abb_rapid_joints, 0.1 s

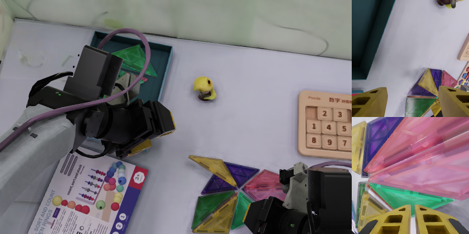R joints 7 63 20 -27 -30 27, 181 -124 28, 24 54 -81, -18 -80 -58, 4. L joints -14 91 53 -31 33 -44, 296 59 79, 15 -61 -78, 35 -71 62, 50. Camera 56 -2 817, 35 4 -94, 11 -99 0
T_ROB_R: MoveAbsJ [6.8,62.7,19.7,-26.9,-30.5,27.0], vmax, fine, tool0;
T_ROB_R: g_MoveTo 3.6;
T_ROB_L: MoveAbsJ [-14.3,91.4,52.6,-30.6,33.4,-44.3], vmax, fine, tool0;
T_ROB_L: g_MoveTo 49.8;

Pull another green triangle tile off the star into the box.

T_ROB_L: MoveAbsJ [-19.5,95.3,57.0,-44.8,40.3,-26.8], vmax, fine, tool0;
T_ROB_L: g_MoveTo 49.4;
